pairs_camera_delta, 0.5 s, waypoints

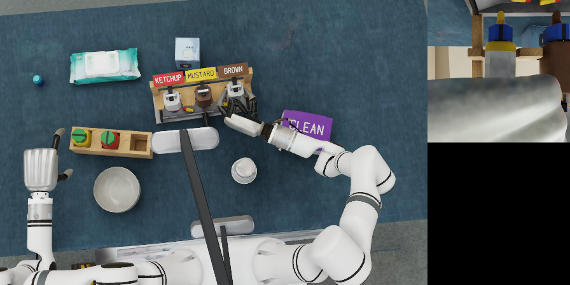R 62 -140 1471, -12 -81 58, -99 13 -3, 44, tips -19 92 124, -34 133 145, -32 81 87, -42 81 67, -56 83 54. L -390 28 1395, 37 -34 87, -7 -94 -34, 103, tips -1 69 141, 8 164 142, 18 80 84, 35 78 77, 50 82 63. Camera 1569, 0 -19 -98

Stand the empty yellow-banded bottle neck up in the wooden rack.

R: position x=+0 y=+0 z=-12 rotation rx=-0.2 ry=-0.1 rz=+0.0 grip=-44 thumb thumb_x=+0 thumb_y=+0 thumb_z=+0 | L: position x=+0 y=+0 z=+0
